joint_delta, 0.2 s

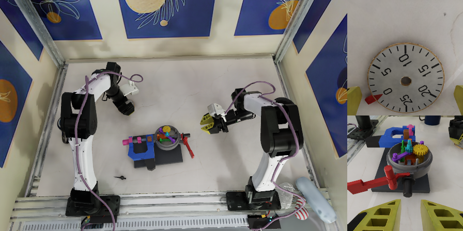R joints 4 105 62 -56 -69 -99, 274 -128 124, -13 93 -36, 99 13 -1, 18. L joints -7 129 99 -52 9 46, 456 222 23, 11 -17 -98, -81 -59 1, 92. Camera -175 -7 977, 51 0 -86, -3 -100 -1

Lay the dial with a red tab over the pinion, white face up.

R500500500500500500499 L498502502500500500501
